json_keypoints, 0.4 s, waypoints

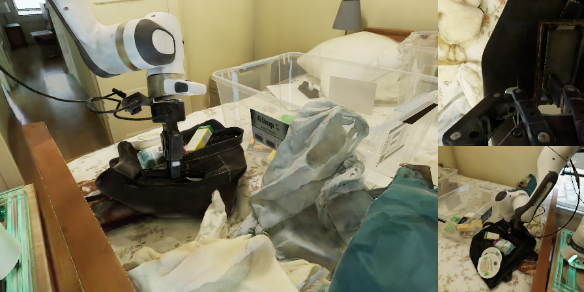R 406 8 124, -20 -37 -91, 16 90 -40, 32. Camera 196 -546 520, 45 74 -50, 84 -54 -4
{"arm": {"points": [429.8, 52.2, 232.8, 402.2, -15.5, 134.1, 410.3, 31.8, 113.3]}}

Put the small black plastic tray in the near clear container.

{"arm": {"points": [429.8, 51.5, 231.7, 404.5, -1.6, 126.6, 407.7, 16.4, 118.7]}}
